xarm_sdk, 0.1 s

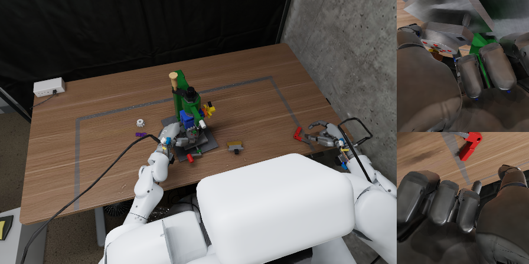R 346 -492 91, 53 47 -71, -66 75 0, 33, tips -64 -141 233, -60 -184 233, -30 -144 134, -9 -147 131, 10 -154 122. L 484 -4 74, 10 -65 -75, 99 17 -1, 53, tips -66 137 225, -67 205 227, -30 153 127, -9 155 124, 10 161 115. Camera -82 119 993, 52 -14 -84, -27 -96 0
right.set_servo_cartesian([346.1, -491.8, 91.4, 179.6, 44.6, -139.0])
right.set_gripper_position(297)
right.move_thumb(-63.7, -141.1, 232.8)
right.move_index(-60.0, -184.1, 233.4)
right.move_middle(-29.8, -144.3, 134.0)
right.move_ring(-9.1, -147.0, 130.5)
right.move_little(10.1, -153.5, 122.3)
left.set_servo_cartesian([483.5, -3.8, 74.3, -179.0, 41.3, 100.4])
left.set_gripper_position(472)
left.move_thumb(-66.4, 137.4, 225.4)
left.move_index(-67.2, 205.0, 226.8)
left.move_middle(-29.9, 153.3, 127.3)
left.move_ring(-9.1, 154.9, 123.8)
left.move_little(10.2, 161.0, 115.4)

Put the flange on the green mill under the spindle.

right.set_servo_cartesian([346.1, -491.6, 91.5, 179.7, 44.6, -138.9])
right.set_gripper_position(315)
right.move_thumb(-63.7, -141.3, 232.7)
right.move_index(-59.8, -183.7, 233.3)
left.set_servo_cartesian([482.5, -4.5, 71.4, -178.9, 41.3, 100.4])
left.set_gripper_position(76)
left.move_thumb(-66.5, 137.4, 225.4)
left.move_index(-67.3, 205.1, 226.7)
left.move_ring(-9.1, 155.0, 123.7)
